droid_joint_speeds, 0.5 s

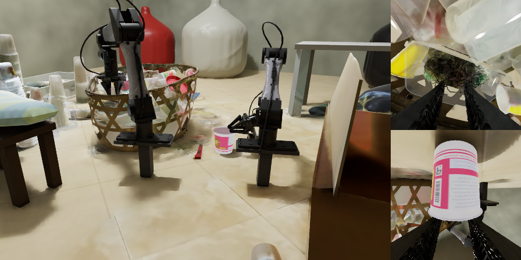R joints -6 139 68 -57 -65 49, 279 -96 110, -16 93 -34, -99 -17 1, 49. L joints 40 105 85 -70 -1 40, 253 440 250, -2 0 -100, 0 -100 0, 37. Camera -921 -89 548, 93 12 -35, 13 -99 1

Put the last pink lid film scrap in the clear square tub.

[0.00, 0.00, 0.00, 0.00, 0.00, 0.00, 0.48, -0.08, -0.26, 0.08, -0.21, 0.01, 0.59, 0.59]
